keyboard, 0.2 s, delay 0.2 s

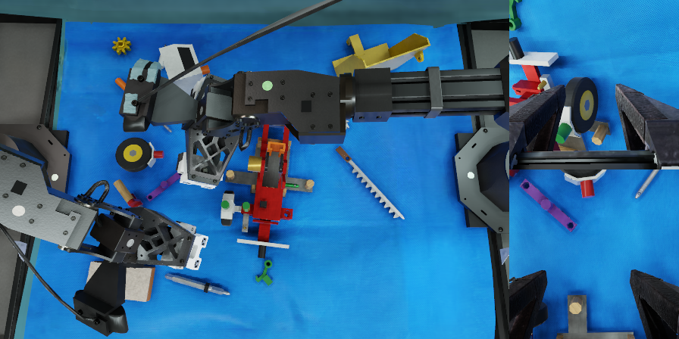R -91 524 163, -43 90 4, 13 2 99, 61. L -105 564 13, 39 92 -8, -88 40 27, 37. Camera 657, 1 97 23, 100 -1 0

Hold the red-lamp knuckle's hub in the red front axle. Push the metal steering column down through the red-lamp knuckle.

R> a13 f13 w4 k1 q2 j1 L> a2 f1 s2 i1 e3 z7
